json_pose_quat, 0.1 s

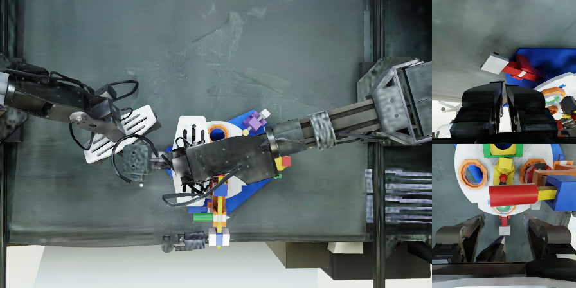R -132 8 131, 0 9 -100, -100 3 0, 59. L -123 103 86, -36 -38 -85, 53 -84 15, 0. Camera -122 0 852, 3 -6 -100, 0 -100 6
{"right": {"position": [-0.132, 0.008, 0.131], "rotation": [0.032, -0.696, 0.716, 0.030], "gripper": 0.059}, "left": {"position": [-0.123, 0.103, 0.086], "rotation": [0.142, 0.930, 0.248, -0.231], "gripper": 0.000}}

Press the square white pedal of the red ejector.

{"right": {"rotation": [0.033, -0.697, 0.716, 0.030], "gripper": 0.060}, "left": {"position": [-0.125, 0.111, 0.066], "rotation": [0.125, 0.934, 0.248, -0.225]}}
